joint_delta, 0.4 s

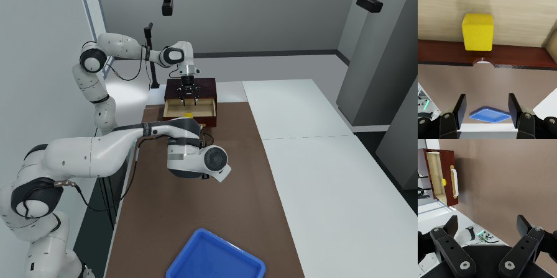R joints 8 1 3 -103 47 102 -5, 534 -122 337, -11 71 -70, 3 -70 -71, 88. L joints 2 -12 8 -121 -29 103 -72, 488 410 265, 5 -50 -87, 100 6 2, 60. Camera 518 -905 1111, 5 76 -65, 100 -6 0

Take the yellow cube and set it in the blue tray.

L511465408420754610366528
